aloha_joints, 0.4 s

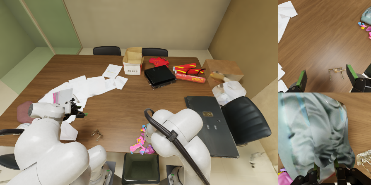R joints 72 22 -36 -159 26 172 -7, 334 -177 82, 4 -17 -98, 34 -93 18, 34. L joints 37 -29 4 -156 -45 125 108, 372 456 373, 47 -39 -79, -63 -78 0, 88. Camera -91 -12 1187, 63 4 -77, 6 -100 -1
[0.648, -0.510, 0.065, -2.718, -0.783, 2.177, 1.882, 1.00, 1.255, 0.380, -0.633, -2.774, 0.453, 3.008, -0.129, 0.39]

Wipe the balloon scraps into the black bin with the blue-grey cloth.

[0.648, -0.510, 0.065, -2.718, -0.783, 2.177, 1.882, 1.00, 1.340, 0.373, -0.671, -2.788, 0.497, 2.976, -0.007, 0.00]
